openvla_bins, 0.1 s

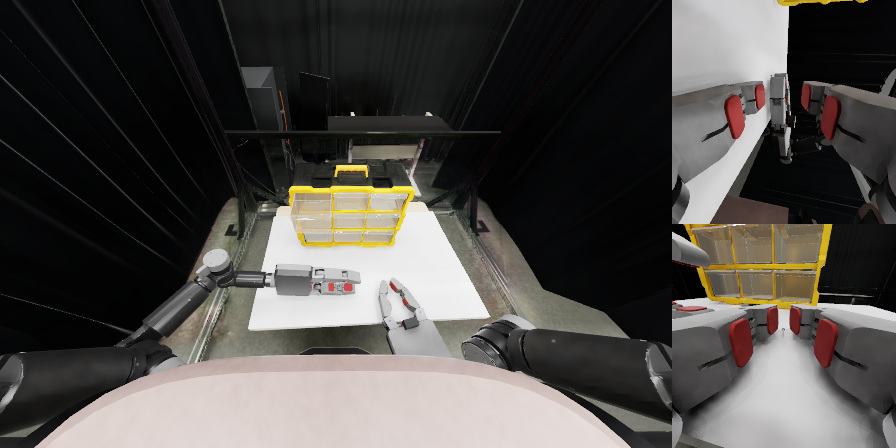R 185 210 679, -23 -69 68, 97 -17 16, 23. L 66 203 643, 99 8 14, 16 -65 -74, 60. Base. Camera 673, 0 -66 -75

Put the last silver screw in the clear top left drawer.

128 128 129 128 128 128 57 128 128 128 128 128 128 145 128 128 128
